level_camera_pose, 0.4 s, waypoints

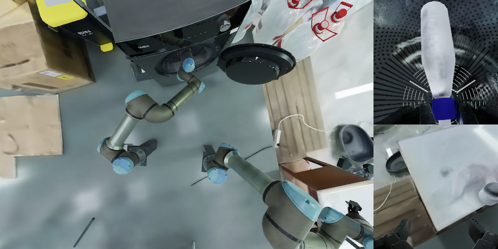R 891 778 -553, 54 84 -10, -19 0 -98, 87. L -96 974 585, -21 36 91, -97 0 -23, 31. Camera 1426, -5 100 -7, 100 5 0
R723694112554584490481500402087 L476743396479536591403500477031

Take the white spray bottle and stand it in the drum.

R729698081548586483465501406087 L473752407478542588403500476000
